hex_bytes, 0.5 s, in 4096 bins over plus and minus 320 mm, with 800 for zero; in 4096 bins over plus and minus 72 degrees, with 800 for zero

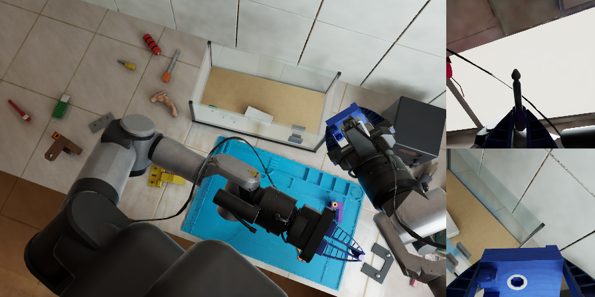R 279 811 290, -16 54 83, 81 -40 42, 78. L 274 804 1, 87 -8 -48, 44 -30 85, 11. Camera 1055, 0 96 27, 100 0 0

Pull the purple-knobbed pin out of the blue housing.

800800800800800800A359837AE84183B9A0689FFF
